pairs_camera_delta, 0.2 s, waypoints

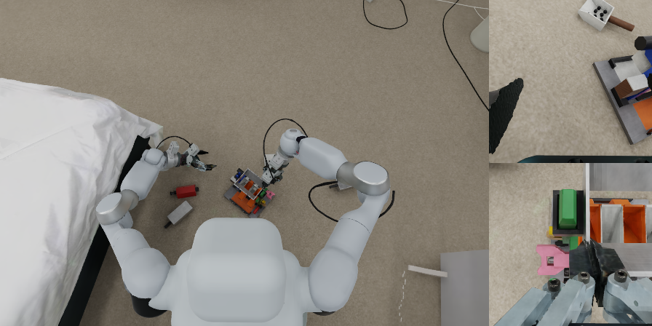R 88 112 1337, -34 66 67, -76 -61 22, 3. L -157 -17 1442, 81 -1 58, 44 66 -61, 101. Camera 1495, 0 -34 -94

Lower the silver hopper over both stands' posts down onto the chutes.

R: position x=+2 y=+5 z=+13 rotation rx=-0.1 ry=+0.3 rz=-0.1 grip=-3 | L: position x=+0 y=+0 z=+0 rotation rx=-0.1 ry=+0.0 rz=-0.1 grip=+1
